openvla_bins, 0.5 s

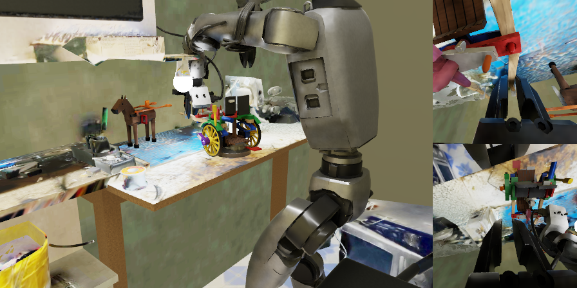R 85 -220 963, 3 96 28, -84 18 -51, 14. L -75 -86 1041, -11 81 57, -94 10 -34, 10. Camera 302, 0 -96 -29

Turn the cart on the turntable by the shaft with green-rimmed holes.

128 128 128 128 128 128 43 117 133 112 122 96 115 33
